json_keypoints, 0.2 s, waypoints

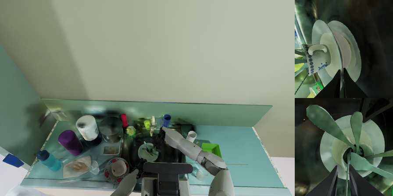R 556 3 57, -22 29 -93, 11 96 27, 19. L 465 85 -9, 70 -30 -64, -56 31 -76, 5. Camera -46 69 1305, 70 1 -71, 2 -100 1
{"right": {"points": [582.0, -31.6, 168.9, 553.6, -15.3, 51.8, 557.7, 21.8, 62.4]}, "left": {"points": [380.4, 121.8, 68.1, 457.7, 89.2, -18.6, 471.8, 81.4, 0.5]}}

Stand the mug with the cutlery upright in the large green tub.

{"right": {"points": [582.2, -31.7, 163.3, 553.3, -15.3, 46.4, 557.7, 22.1, 57.1]}, "left": {"points": [379.1, 121.9, 66.9, 457.3, 88.8, -18.6, 468.7, 82.5, -3.4]}}
